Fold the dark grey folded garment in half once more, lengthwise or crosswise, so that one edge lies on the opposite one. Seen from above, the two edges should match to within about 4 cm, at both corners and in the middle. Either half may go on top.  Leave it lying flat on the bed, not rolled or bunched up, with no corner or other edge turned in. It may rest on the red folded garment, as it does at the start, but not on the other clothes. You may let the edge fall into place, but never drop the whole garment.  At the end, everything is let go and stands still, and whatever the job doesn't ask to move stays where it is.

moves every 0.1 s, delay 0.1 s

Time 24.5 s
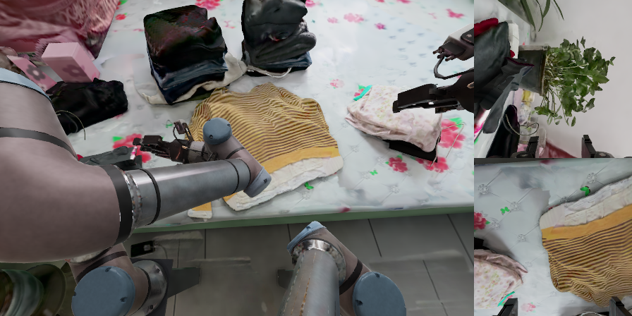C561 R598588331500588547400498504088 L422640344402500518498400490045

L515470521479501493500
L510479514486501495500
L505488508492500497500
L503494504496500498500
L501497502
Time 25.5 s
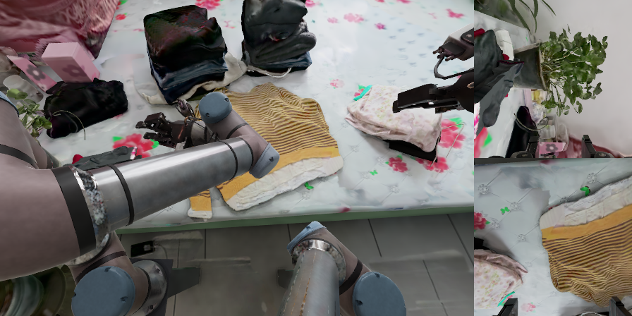C561 R598588331500588547400498504088 L426631350402512517490401512045

hold
L494503501496500500500
L488504502493500499500
L483506502489500498500
L480506503487500497500
L478507503485500497500
L477507503484500497500
L477507503484500497500
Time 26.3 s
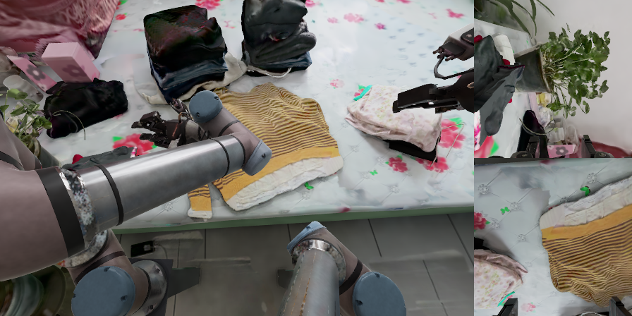C561 R598588331500588547400498504088 L422633350402516515488403522045

L478507503485500497500
L478507503484500496500
L478508503484500496500
L478508503483500496500
L480507503485500497500
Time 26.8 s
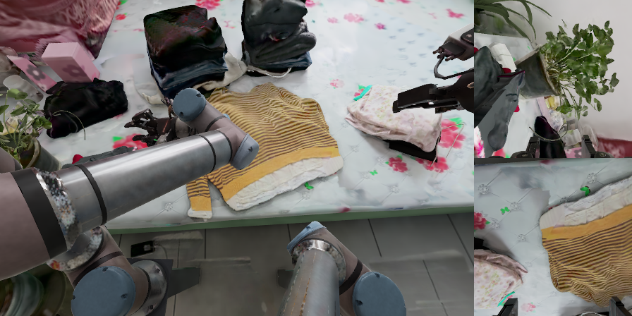C561 R598588331500588547400498504088 L416635351403521512484408536045

L480507503485500497500
L479508503484500497500
L478508503483500496500
L482507502485500497500
L481508502484500496500
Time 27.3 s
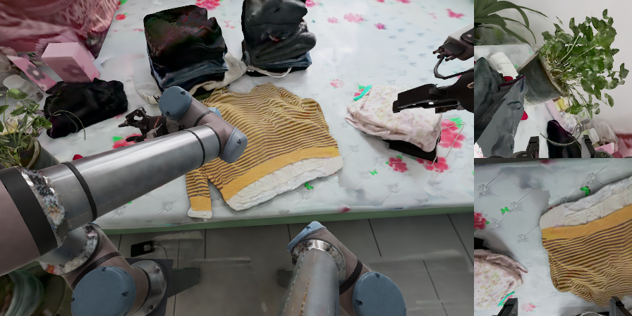C561 R598588331500588547400498504088 L410637352404526508481416551045

L481508502484500496500
L480509502482500496500
L484507501486500497500
L483508501485500497500
L482509501484500496500
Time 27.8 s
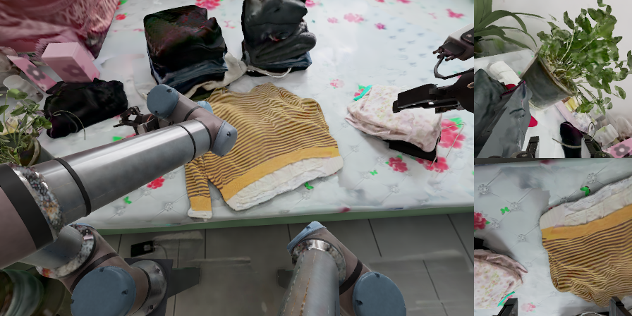C561 R598588331500588547400498504088 L404639353405531503478427564045

L481510501482500496500
L480511501480500496500
L480511501479500495500
L481511501480500496500
L481512501479499495495
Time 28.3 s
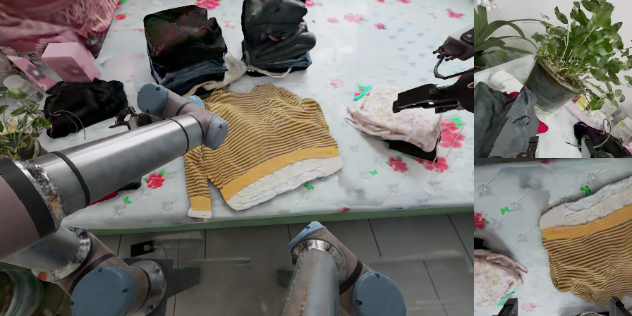C561 R598588331500588547400498504088 L398642353407535496474442577045

L481512501478499495495
L483511501480499495495
L483512501478500495490
L482513500477500495500
L485511500480500496500
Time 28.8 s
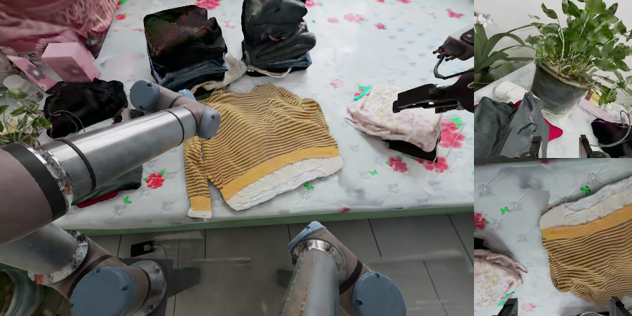C561 R598588331500588547400498504088 L392645353409538487471461588040

L485512500479500495500
L486512500479500495504
L487511500480500495505
L488511499480499496505
L488511499481499496505
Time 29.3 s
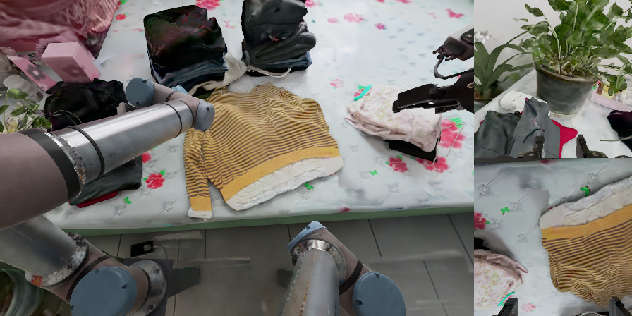C561 R598588331500588547400498504088 L388649354411539478470482594037

L489511499482499496500
L491509499485500497500
L492509499485500497500
L493508499486500497500
L493508499486500497500
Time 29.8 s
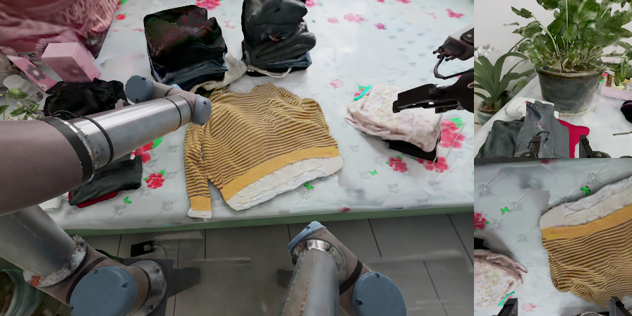C561 R598588331500588547400498504088 L385652353412538471469500595040

L494508499487500497500
L494508499488500497500
L496506499491500498500
L496505499492500499500
L497505499494500499500
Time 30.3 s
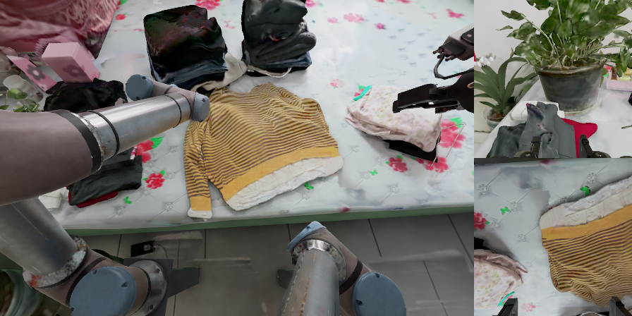C561 R598588331500588547400498504088 L383654353413537466469513594040

L497505499494500499500
L497505499495500499500
L497505499495500499500
L497505499496500499500
L497504499496500499500
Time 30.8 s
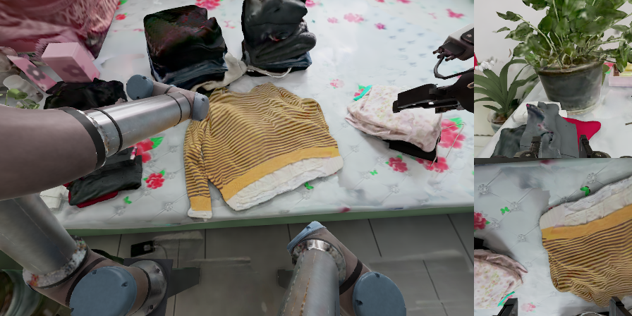C561 R598588331500588547400498504088 L383655353414536465469517593040

L498504499496500499500
L498504499496500499500
L498504499496500500500
L498505499496500500500
L498504499496500500500
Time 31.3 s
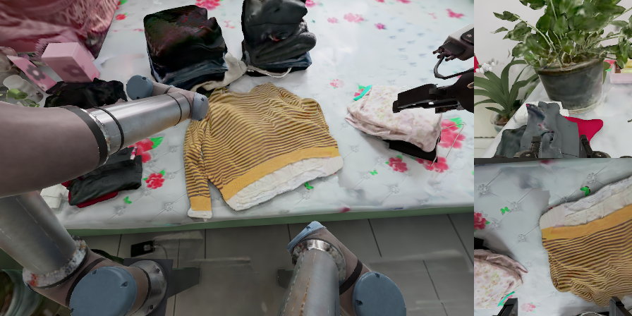C561 R598588331500588547400498504088 L382656353414536463469522593040

L498504499496500499500
L497504499496500499500
L498504499497500499500
L498503499
L499502500
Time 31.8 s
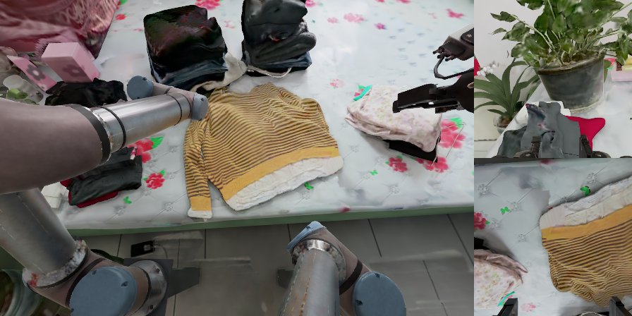C561 R598588331500588547400498504088 L381657352415535462469525592040

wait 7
L500501500
L500502500
L500503500
L500504501
L500504501
L500504501
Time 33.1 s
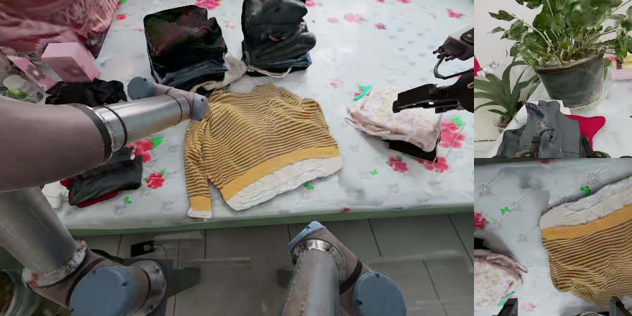C561 R598588331500588547400498504088 L381658353415535461469526592040

L499504501501500500500
L499504501
L499504501
L499504500
L500504500
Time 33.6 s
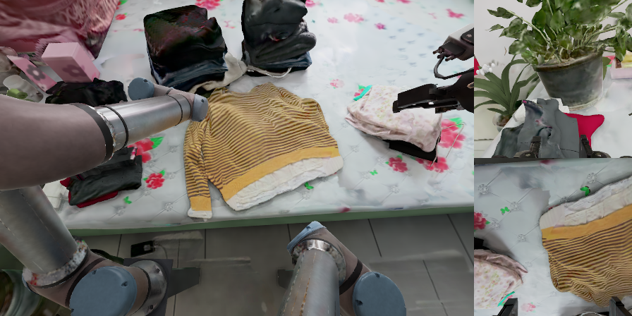C561 R598588331500588547400498504088 L381659353415535462469525592040

L500504501
L500504501501501500500
L500504501
L499504501
L500504501
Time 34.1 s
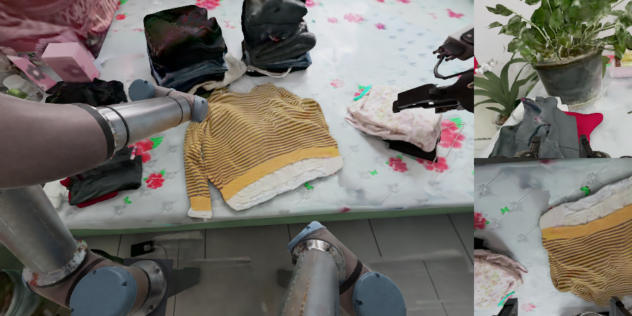C561 R598588331500588547400498504088 L381660353415536462469525592040

L500504501
L500504501
L500504501
L500504501501501500500
L500504501
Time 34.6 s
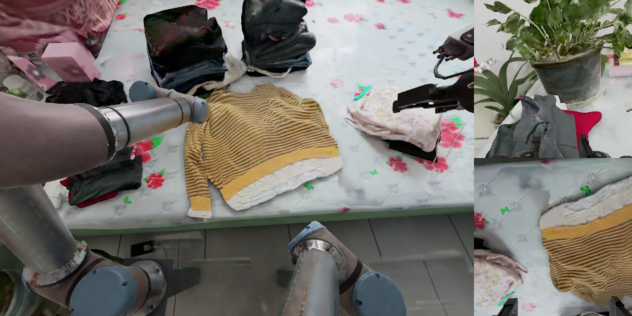C561 R598588331500588547400498504088 L381661354414536463470524592040

L500504501
L500504501
L500504501
L500505501
L500505501501500500500
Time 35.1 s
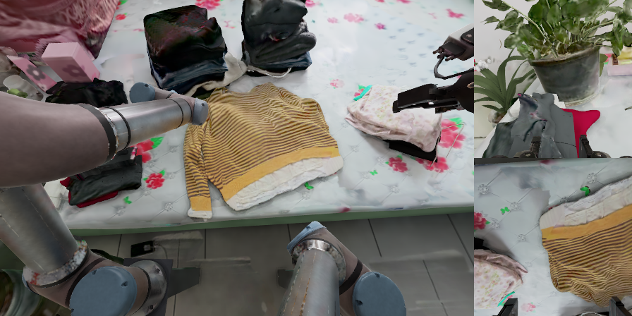C561 R598588331500588547400498504088 L381663354414536463470524593040

L500504501
L500504501
L500504500
L500504500
L500504500
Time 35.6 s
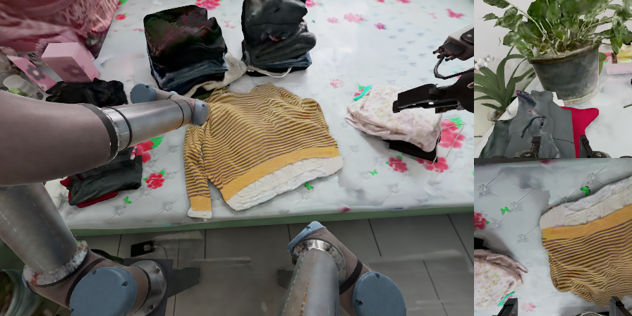C561 R598588331500588547400498504088 L381664354414536463470523593040

L500504500
L500504500
L500504500
L500505500
L500505500
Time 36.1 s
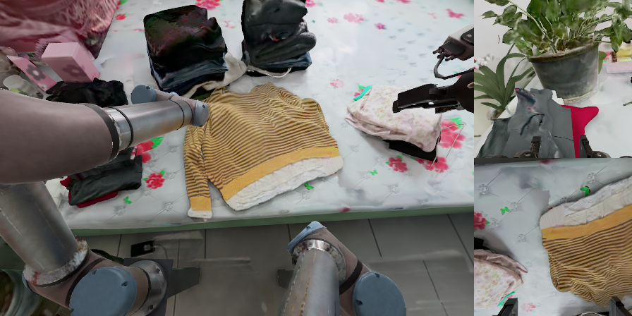C561 R598588331500588547400498504088 L381665354414536464470523593040

L500504500
L500504499
L500500500
L500500500
hold
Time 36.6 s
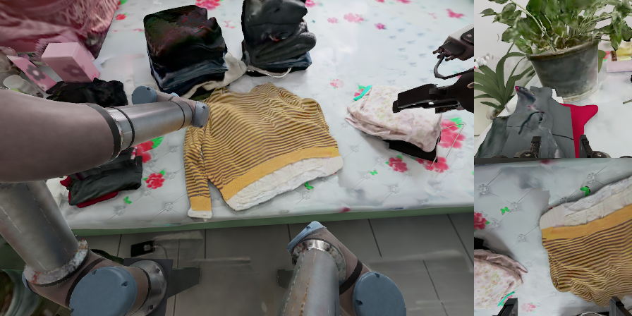C561 R598588331500588547400498504088 L381666354414537464470523593040

hold
L500500500500500500460
L500500500500500500460
L500500500500500500460
hold
L500500500500500500473
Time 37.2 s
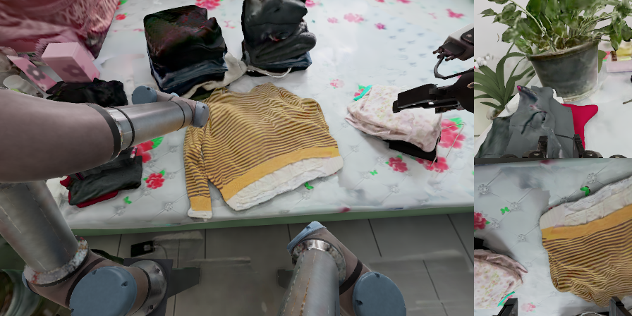C561 R598588331500588547400498504088 L381666354414536464470523593020

L500500499500500500486
L500500499500500500489
L500500499500500500489
L500500499500500500489
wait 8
L501494499508500502490
L501488497516500504490
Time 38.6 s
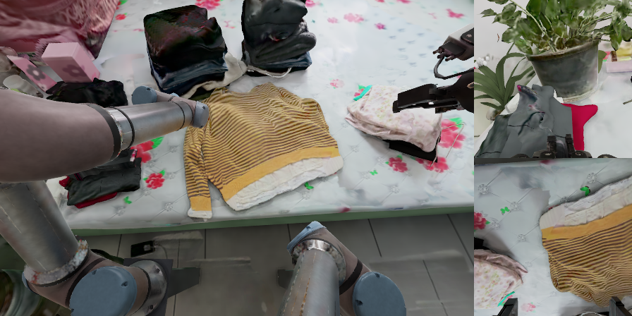C561 R598588331500588547400498504088 L381666354414536464470523593011

L502483495523500506490
L502479494528500507490
L503478491530500508490
L503478490531500508490
L504479487532500508490
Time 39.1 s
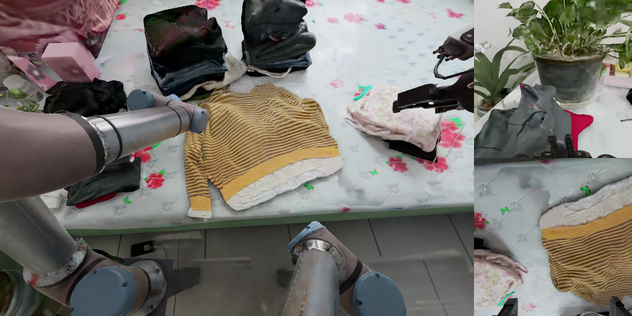C561 R598588331500588547400498504088 L381661352412538472469500595010

L504480486532501508490
L505481484533501508490
L505483483533501508490
L505484482532500508490
L505486481532500508490
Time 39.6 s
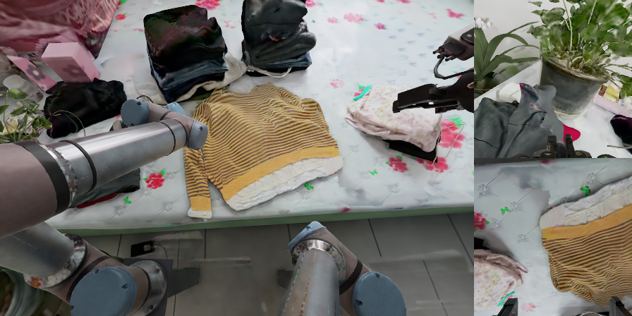C561 R598588331500588547400498504088 L382656347409538485471466589010

L504490486525500506490
L504491485524500506490
L504492484525501506490
L504494487520501505490
L504495485522501506490
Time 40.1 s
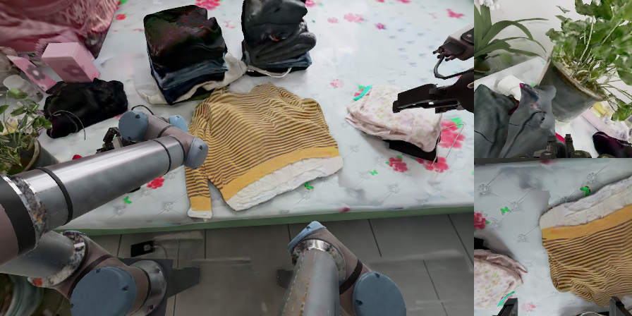C561 R598588331500588547400498504088 L384653343406535494474442577010

L505496484524500506490
L504497487519500505490
L504498485522500506490
L505499484524500506490
L504499487519501505490
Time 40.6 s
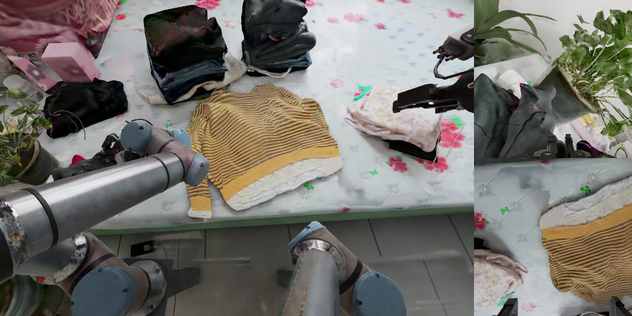C561 R598588331500588547400498504088 L385652338404529502478423561010

L504500485522501506490
L504502484524501506490
L504502487519500505490
L504503485522500505490
L504505485523500506490
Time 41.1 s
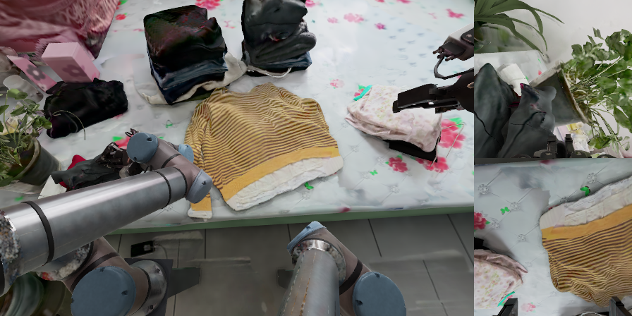C561 R598588331500588547400498504088 L386652333403522508483411541010

L504505487519500505490
L504506487520500505490
L504507487520500505490
L504507488519500505490
L503508488520500505490
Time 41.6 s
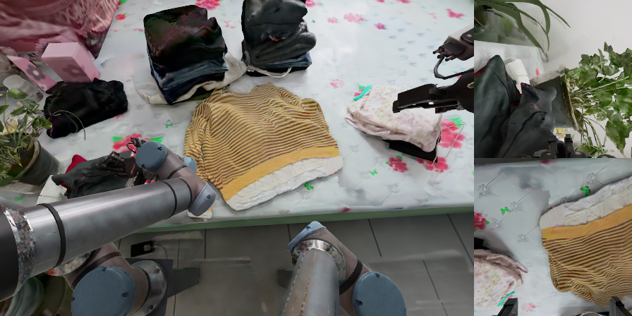C561 R598588331500588547400498504088 L387654329402515512488403521010

L503508489519500505490
L503508490518500505490
L503508492516501504490
L503508493515501504490
L500500500500500500490
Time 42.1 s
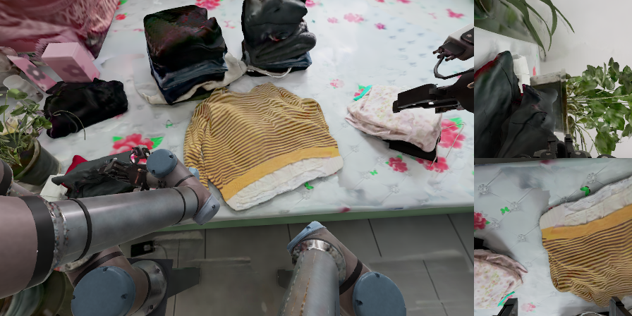C561 R598588331500588547400498504088 L388656326401507514493400504010

L500500500500500500490
L501494500
L502490499
L503486498
L503483501
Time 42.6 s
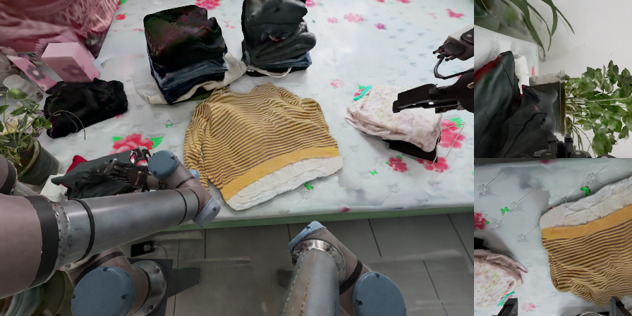C561 R598588331500588547400498504088 L388655325401506514494400501010

L502487502
L501491503
L501494503
L500497502
L501498502
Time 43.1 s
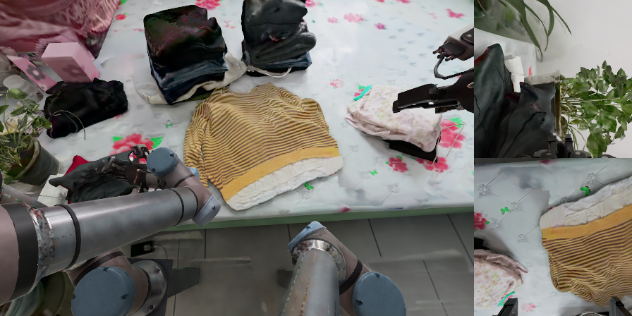C561 R598588331500588547400498504088 L389652325401506514494400501010

hold
hold
hold
hold
hold
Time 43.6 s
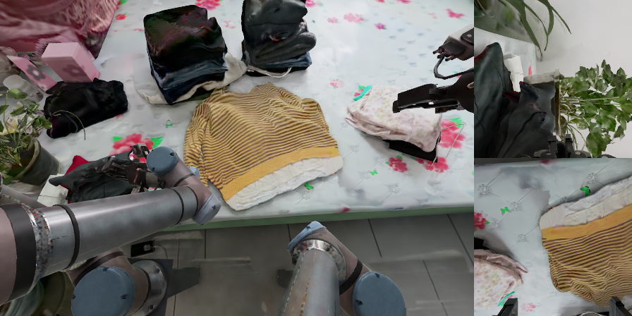C561 R598588331500588547400498504088 L389651325401506514494400501010

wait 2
L500500498502500501490
L500500497505500501490
L500500496507500502490
L500500496509500502490
L500500495509500502490
L500500496509500502490
L500501496509500502490
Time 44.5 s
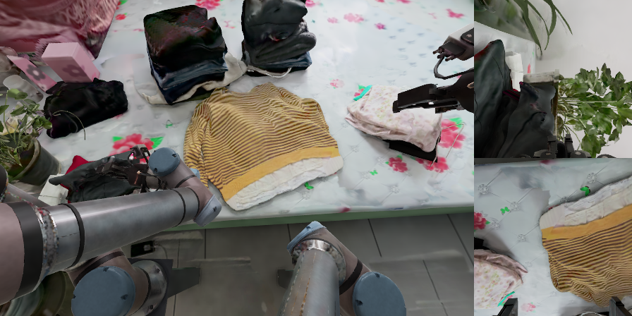C561 R598588331500588547400498504088 L389651324401504515495400494010

L500501496509500502490
L501501495510499503490
L501501495510499503490
L501501495511499503490
L501500496509500502490
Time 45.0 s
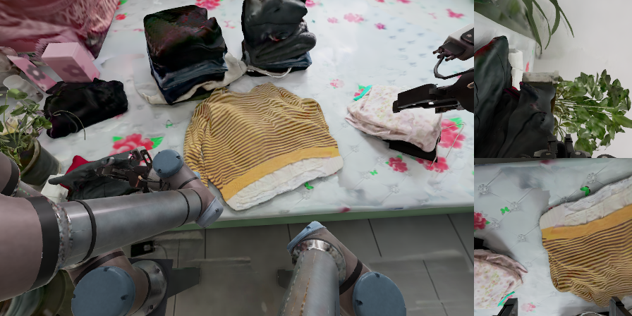C561 R598588331500588547400498504088 L389651323401500515498401484010

L501501496509500502490
L501501496509500502490
L500501496510500502490
L500501496511499503490
L500501496511499503490
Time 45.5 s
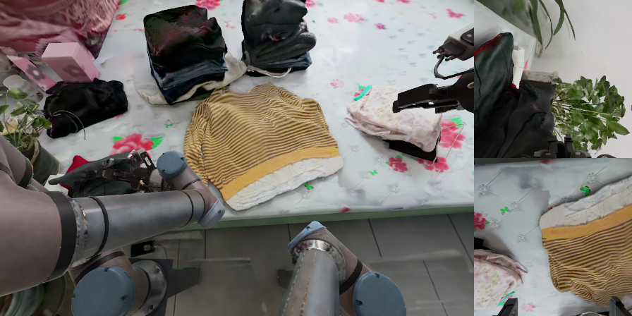C561 R598588331500588547400498504088 L389652322401497514499404474010

L501502496511499503490
L501502496511499503490
L501502496511499503490
L501502496511500503490
L501502496511500502490
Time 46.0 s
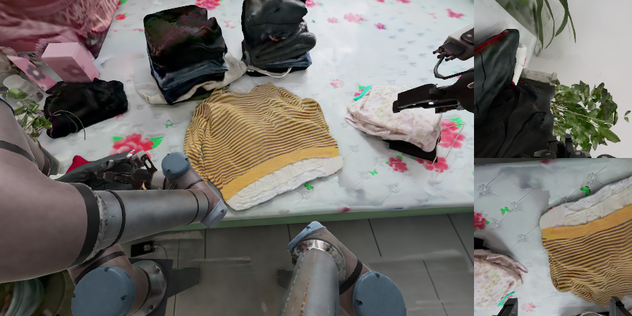C561 R598588331500588547400498504088 L389652321401492513502407462009

L501502497508500502490
L501502497507500502490
L501502497507499502490
L501503497506499502490
L501503497507499501490
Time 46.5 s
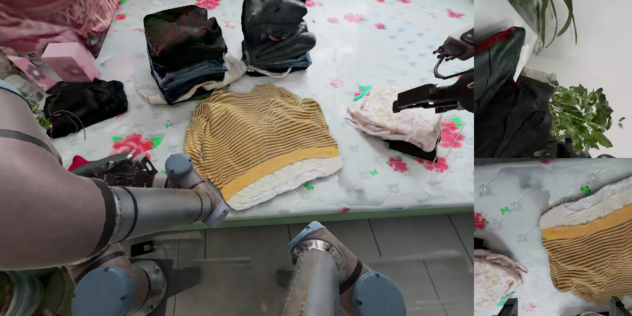C561 R598588331500588547400498504088 L390653320401489512504411454009

L500503497507499501490
L500503497507499501490
L500504497507500501490
L501504497506500502490
L501504497506500502490
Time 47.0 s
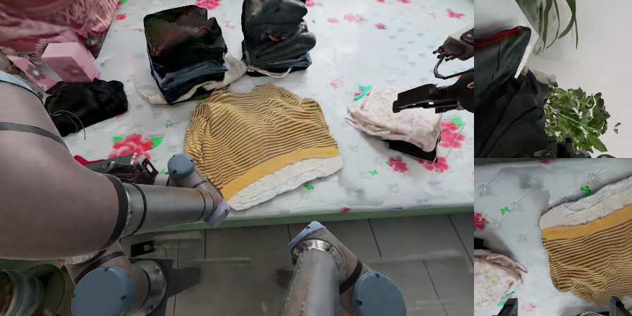C561 R598588331500588547400498504088 L390654320401487510505415448009

L501503498504500501490
L501502498503500501490
hold
hold
hold
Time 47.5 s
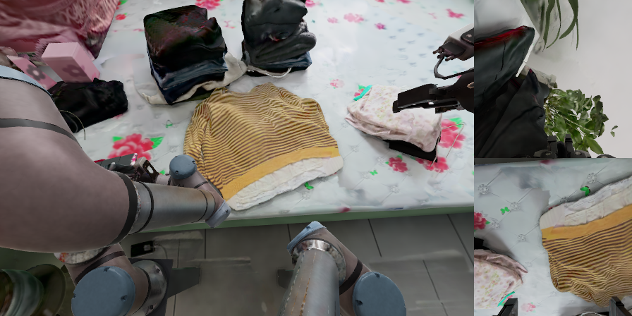C561 R598588331500588547400498504088 L390654319402486510506417445009

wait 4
L500501500
L500501499499500500490
L500502499
L500503498498500499490
L500503498
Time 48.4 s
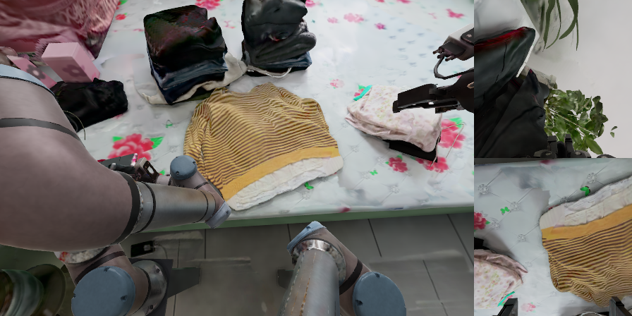C561 R598588331500588547400498504088 L390655319402486510507417445009

L500503498
L501503498
L501502498
L501502498499500499490
L501503498
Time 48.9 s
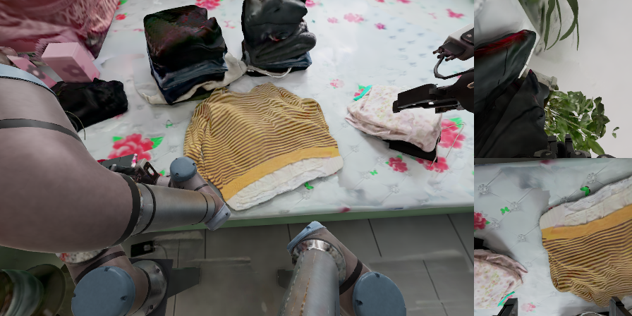C561 R598588331500588547400498504088 L390656318401486510506416446009

L500503498
L500503498498500499490
L500503498
L501503498
L501503498
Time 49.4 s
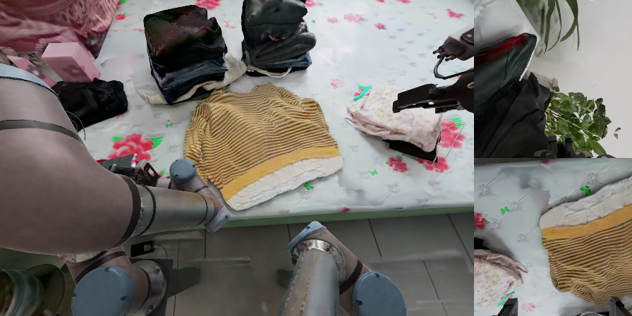C561 R598588331500588547400498504088 L390657318401487510506415447009

L501503499
L501502499499500500490
L501502498498500500490
L501502498
L501502497497500499490
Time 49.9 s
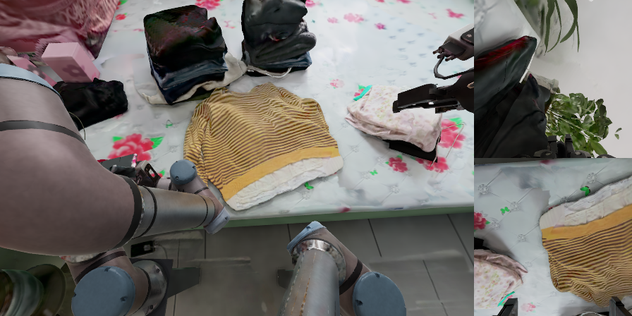C561 R598588331500588547400498504088 L391657317401487510505415448009

L501502497
L501502497
L501502497498500499490
L501502497
L501502497498500499490
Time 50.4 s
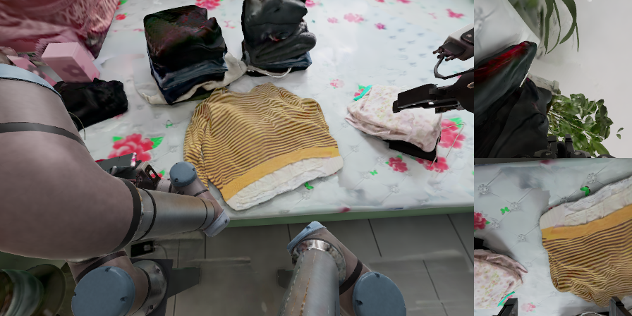C561 R598588331500588547400498504088 L391658316401488511505413450009

L501502497497500499490
L501502497497500498490
L501502497497500498490
L501502497
L501502497
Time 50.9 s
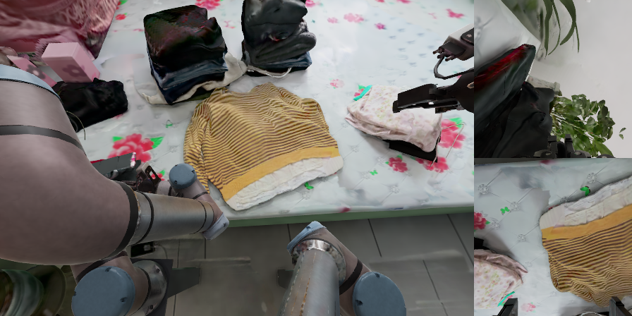C561 R598588331500588547400498504088 L391659315401490511504412453009

L501502497498500499490
L501502497
L501503497497500499490
L501503497
L501503497
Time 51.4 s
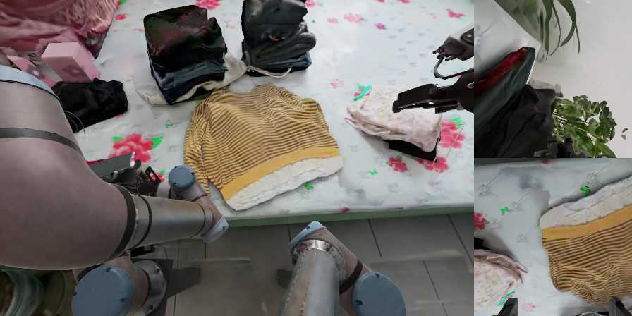C561 R598588331500588547400498504088 L392659314401491511503411455009

L501502497498500499490
L501502498
hold
hold
hold
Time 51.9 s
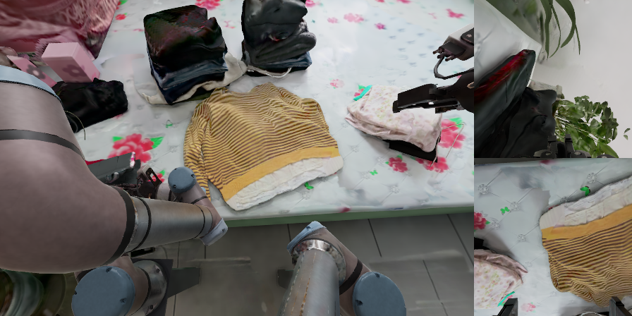C561 R598588331500588547400498504088 L392660313401492511503410457009

hold
hold
L500499500500500500535
L500499500500500500535
L500499500500500500535
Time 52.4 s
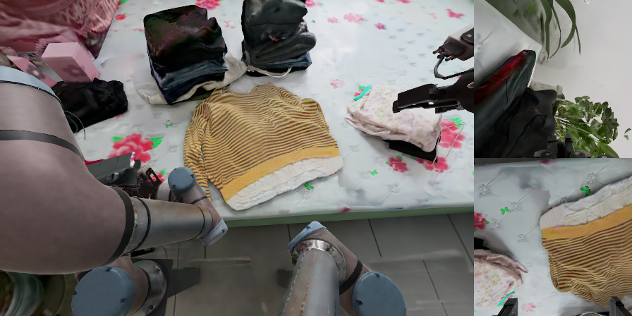C561 R598588331500588547400498504088 L392660313401492511502410457009

L500499500500500500535
L500500500500500500526
L500500500500500500511
hold
hold
